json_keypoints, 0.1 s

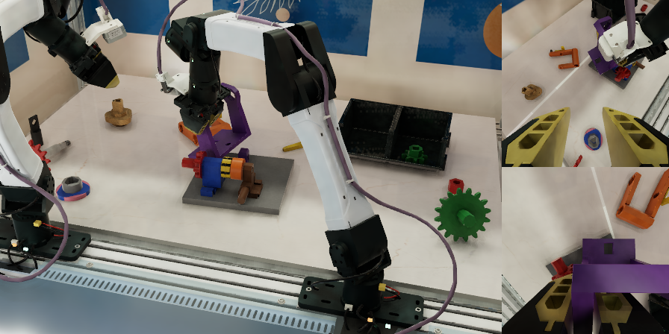R 295 76 129, 21 17 -96, 92 -37 14, 12. L 270 252 230, 45 -49 -74, -74 -67 0, 40. Camera -816 -344 756, 82 23 -52, 27 -96 0
{"right": {"points": [269.9, 55.6, 244.1, 280.6, 81.8, 126.4, 309.9, 69.9, 130.8]}, "left": {"points": [216.1, 311.7, 319.9, 247.4, 232.2, 230.4, 292.3, 272.6, 230.5]}}

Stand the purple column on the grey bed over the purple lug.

{"right": {"points": [272.2, 53.7, 250.9, 306.7, 77.9, 138.1, 322.0, 65.6, 142.0]}, "left": {"points": [216.1, 311.6, 319.9, 247.5, 232.3, 230.3, 292.3, 272.7, 230.5]}}
